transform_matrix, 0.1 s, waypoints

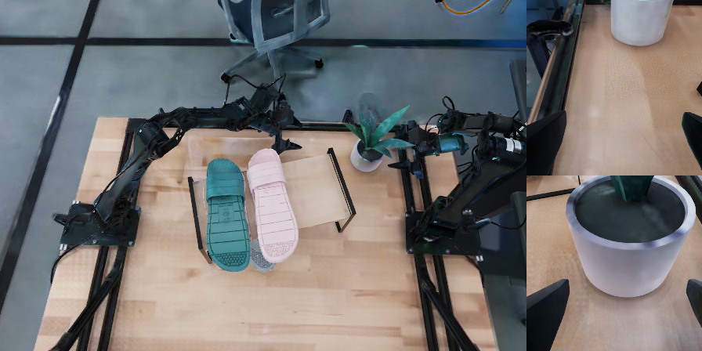R 248 -378 52, 4 83 -56, 100 -6 -2, 79. L 298 -82 67, -4 -86 -51, -100 5 1, 79. Camera -298 13 1031, 42 1 -91, 3 -100 0
right matrix: 0.051 0.998 0.044 0.248 0.556 -0.065 0.829 -0.378 0.830 -0.018 -0.558 0.052; gripper: 0.079
left matrix: -0.015 -0.999 -0.044 0.298 -0.512 0.046 -0.858 -0.082 0.859 0.010 -0.512 0.067; gripper: 0.079

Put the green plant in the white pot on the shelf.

right matrix: 0.044 0.998 0.046 0.248 0.556 -0.063 0.829 -0.378 0.830 -0.011 -0.558 0.053; gripper: 0.080
left matrix: -0.007 -0.999 -0.044 0.297 -0.509 0.041 -0.860 -0.089 0.861 0.016 -0.509 0.059; gripper: 0.080
